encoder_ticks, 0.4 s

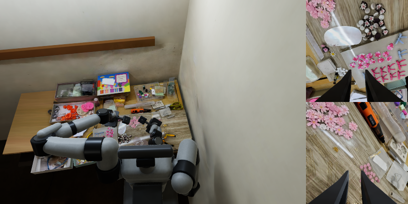R joints 29 22 -47 -147 -88 61 -57, 357 -15 56, 59 24 -77, 74 -53 41, 18. L joints -61 75 -78 -132 -9 38 -61, 324 213 122, 0 1 -100, -99 16 0, 20. Camera -188 -23 1191, 54 -1 -84, -2 -100 0
2374,2296,1514,379,1052,2738,1404,18,1354,2906,1160,542,1945,2479,1352,20

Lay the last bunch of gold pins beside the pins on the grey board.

2375,2303,1519,372,1052,2730,1408,19,1354,2906,1160,542,1945,2479,1352,20
